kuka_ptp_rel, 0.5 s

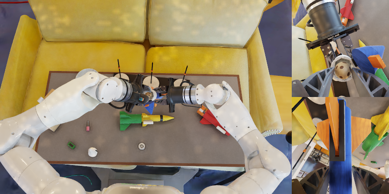R joints -42 -42 30 -83 -158 8 -53, 480 -21 376, 16 84 -51, -92 -7 -40, 30. L joints 17 -38 -22 -115 -11 30 -60, 436 5 473, 29 -53 -80, -81 30 -50, 26. Camera -14 3 1459, 41 0 -91, 5 -100 2

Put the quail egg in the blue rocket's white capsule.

R: GRIP(0.0)
L: PTP_REL {A1 0.38, A2 -0.79, A3 0.44, A4 1.39, A5 0.34, A6 -1.24, A7 0.07}
L: GRIP(40.8)
